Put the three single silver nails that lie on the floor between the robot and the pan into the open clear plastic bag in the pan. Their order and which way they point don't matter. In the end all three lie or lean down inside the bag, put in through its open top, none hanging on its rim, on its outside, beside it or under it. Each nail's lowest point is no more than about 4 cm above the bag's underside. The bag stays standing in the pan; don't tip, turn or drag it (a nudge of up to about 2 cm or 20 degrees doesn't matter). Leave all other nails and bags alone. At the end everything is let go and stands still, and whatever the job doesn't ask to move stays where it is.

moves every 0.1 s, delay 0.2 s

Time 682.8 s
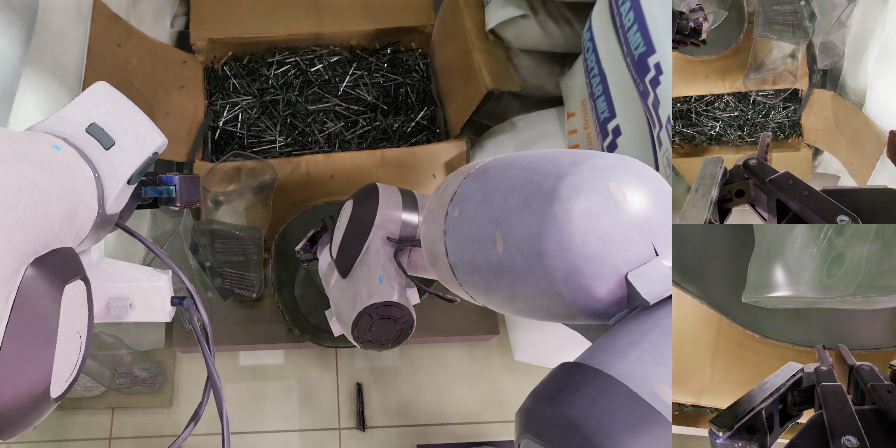C568 R499702336483575564408512462029e550566250 L450634314498589545400500496088e439590166

R507481494502501499540
R506495493500501498540
R504499494499501499529
R503498496499500499517
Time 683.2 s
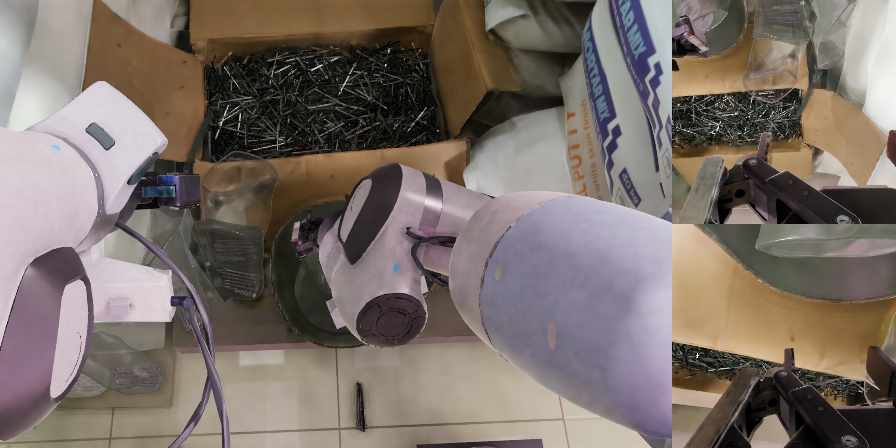C568 R500695336483574566408513462071e551564241 L450634314498589545400500496088e439590166

R502496498500500499505
R502496499
R501496499
R501496499
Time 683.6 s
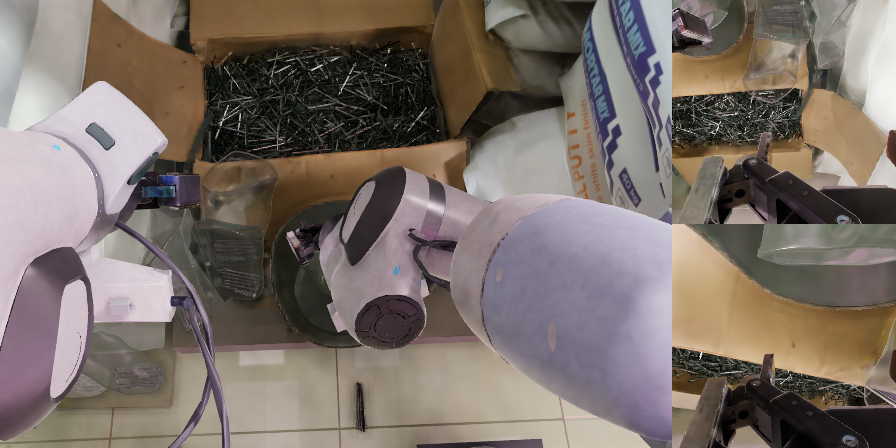C568 R501695335484574565408514462087e552564240 L450634314498589545400500496088e439590166

R500497499
R499498499
hold
hold
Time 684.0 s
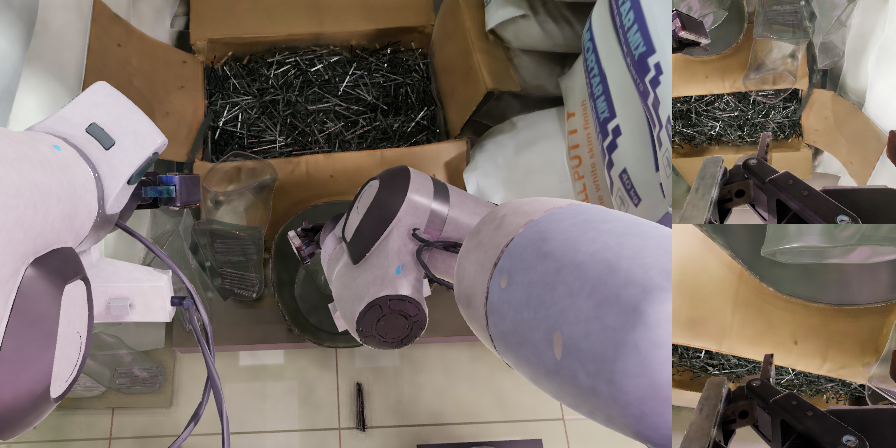C568 R501694335484574565408514462087e552564239 L450634314498589545400500496088e439590166

hold
hold
hold
hold
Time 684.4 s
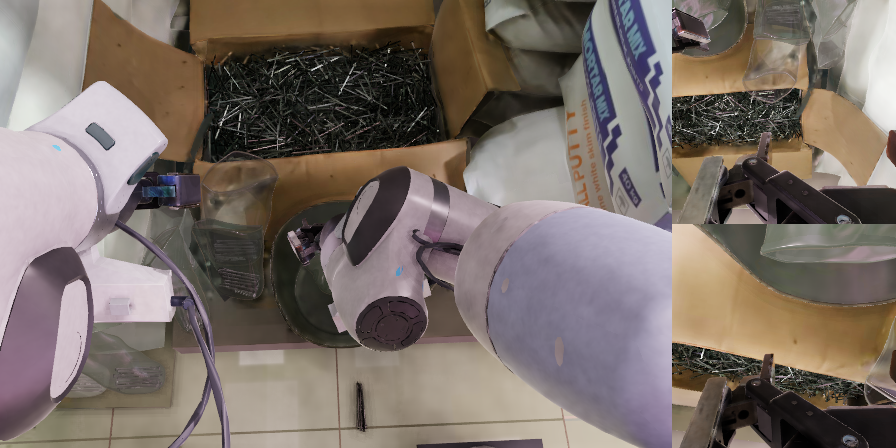C568 R501694335484574565409514462087e552564239 L450634314498589545400500496088e439590166

hold
hold
hold
hold
